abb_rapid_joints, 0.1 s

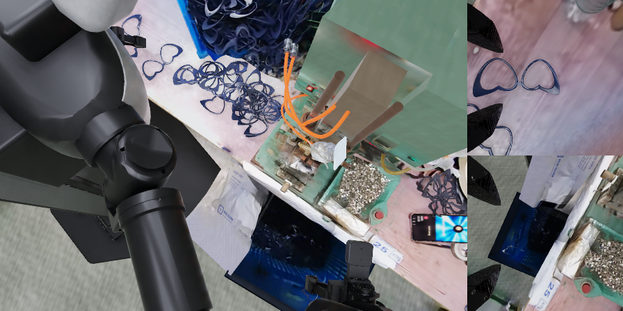R joints 115 -67 -74 -98 -34 11 41, 162 -625 127, 13 11 -99, 69 -72 1, 92. L joints 6 62 -73 -130 92 -44 66, 164 236 16, 32 12 -94, 71 -69 16, 80. Camera 44 -390 1204, 12 14 -98, 77 -64 0
T_ROB_R: MoveAbsJ [114.6,-67.1,-73.9,-98.2,-33.8,10.8,41.0], vmax, fine, tool0;
T_ROB_R: g_MoveTo 92.1;
T_ROB_L: MoveAbsJ [6.4,61.9,-72.7,-130.1,91.5,-43.7,65.6], vmax, fine, tool0;
T_ROB_L: g_MoveTo 80.2;

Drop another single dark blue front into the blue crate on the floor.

T_ROB_R: g_MoveTo 92.3;
T_ROB_L: MoveAbsJ [6.5,61.7,-72.6,-129.4,91.8,-43.4,65.1], vmax, fine, tool0;
T_ROB_L: g_MoveTo 80.3;
